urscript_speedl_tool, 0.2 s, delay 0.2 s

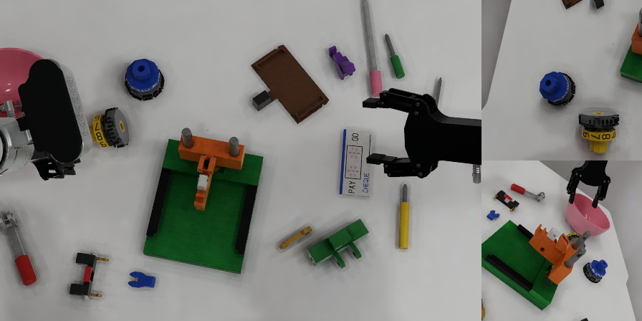R 156 861 306, -80 53 29, -11 -60 79, 62. L -215 917 318, 18 91 37, 27 32 -91, 57. Camera 1035, 0 95 30, 100 0 0

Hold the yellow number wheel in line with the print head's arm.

speedl(in_tool([0.000, 0.000, 0.000, 0.00, 0.00, 0.00]), a=5) # right
rq_move(0) # right
speedl(in_tool([-0.009, 0.002, 0.004, 0.00, 0.00, 0.00]), a=5) # left
rq_move(22) # left
